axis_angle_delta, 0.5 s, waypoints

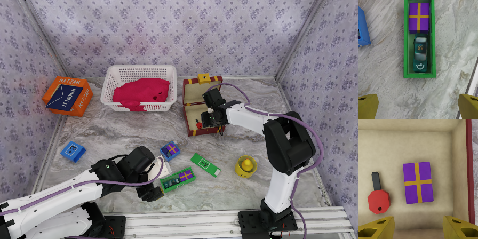R 414 -149 66, 47 -1 -88, 11 -99 7, 43. L 130 94 99, 19 -47 -87, -93 -36 0, 73. Camera -122 35 848, 57 -4 -82, -4 -100 2

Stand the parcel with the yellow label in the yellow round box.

right position: 1.9 0.2 -3.7; rotation: 0.62 0.58 0.53 0.9; gripper: 4.6
left gripper: 7.3
